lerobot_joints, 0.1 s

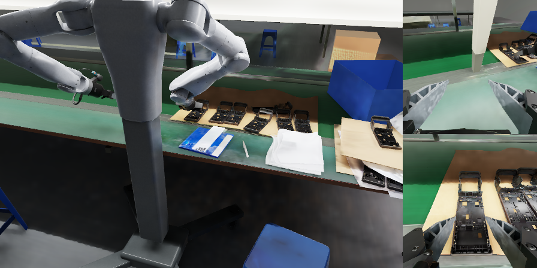R joints -36 -62 -26 -92 101 -22 -61, 409 -75 45, 68 -3 -73, -4 -100 1, 61. L joints 165 -36 -106 -120 -43 -7 4, 248 304 146, 78 -21 -59, -26 -97 0, 83. Camera -923 -519 723, 83 25 -50, 29 -96 0
{"right_j1.pos": -35.6, "right_j2.pos": -62.2, "right_j3.pos": -26.0, "right_j4.pos": -91.8, "right_j5.pos": 101.0, "right_j6.pos": -22.0, "right_j7.pos": -61.0, "right_grip.pos": 74, "left_j1.pos": 165.2, "left_j2.pos": -36.2, "left_j3.pos": -106.1, "left_j4.pos": -120.2, "left_j5.pos": -42.8, "left_j6.pos": -7.0, "left_j7.pos": 4.5, "left_grip.pos": 100}

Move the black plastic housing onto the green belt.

{"right_j1.pos": -36.1, "right_j2.pos": -62.7, "right_j3.pos": -25.6, "right_j4.pos": -90.0, "right_j5.pos": 101.9, "right_j6.pos": -21.5, "right_j7.pos": -59.5, "right_grip.pos": 100, "left_j1.pos": 165.2, "left_j2.pos": -36.2, "left_j3.pos": -106.1, "left_j4.pos": -120.2, "left_j5.pos": -42.8, "left_j6.pos": -7.0, "left_j7.pos": 4.5, "left_grip.pos": 100}
